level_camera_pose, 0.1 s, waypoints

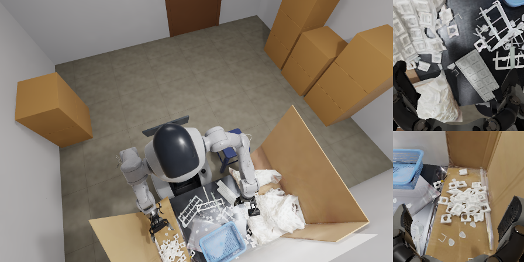R -195 1296 -46, 51 30 -81, -85 2 -53, 121. L 320 1333 145, 6 95 -31, -98 0 -18, 121. Camera 1479, 0 89 47, 100 0 0
R451824238551530419415502447121 L580833286506595469402500482121

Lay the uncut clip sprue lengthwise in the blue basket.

L575838291507596475403501474114
